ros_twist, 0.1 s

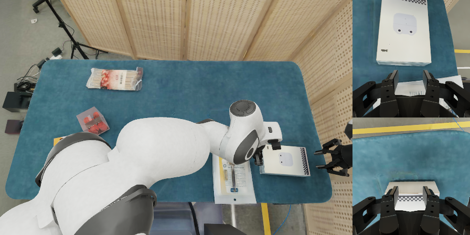R 356 -596 85, 2 24 -97, -100 8 0, 42. L 367 -352 88, -24 -44 -86, -97 6 24, 42. Camera 223 -28 847, 37 1 -93, 2 -100 0

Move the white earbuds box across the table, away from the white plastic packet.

right_twist: {linear: {x: 0.000, y: 0.000, z: 0.000}, angular: {x: 0.00, y: -0.01, z: -0.03}}
right_gripper: {position: 0.042}
left_twist: {linear: {x: 0.000, y: 0.000, z: 0.000}, angular: {x: 0.00, y: 0.00, z: 0.00}}
left_gripper: {position: 0.042}
